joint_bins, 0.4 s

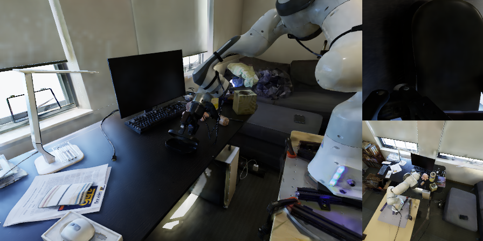R joints -62 55 46 -115 18 138 -36, 554 -1 61, 6 78 -62, 4 62 79, 68. Camera 154 625 504, 50 -75 -44, -85 -53 -5

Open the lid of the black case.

128 128 128 128 128 128 128 81
